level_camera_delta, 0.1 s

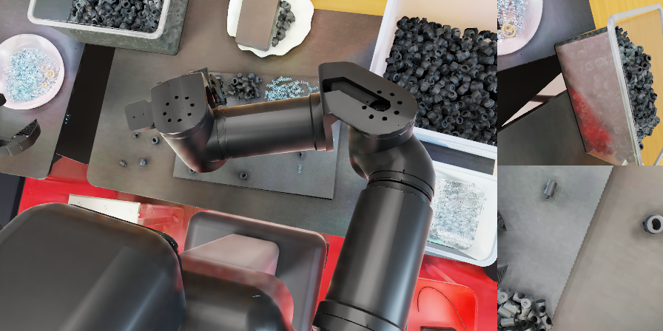R -213 827 200, -6 99 9, -25 -10 96, 30. L -580 724 203, 46 57 68, 83 1 -56, 94. Camera 850, -16 98 10, 99 16 0

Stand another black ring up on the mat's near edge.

R501502500500500500493
